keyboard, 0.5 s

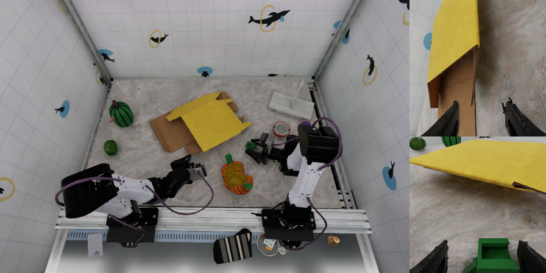R 179 910 470, -86 22 46, 48 4 87, 61. L -90 876 388, 34 44 83, 27 80 -54, 39. Camera 946, -3 87 50, 100 3 0

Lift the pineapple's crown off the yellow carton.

R> f1 x1 L> x1
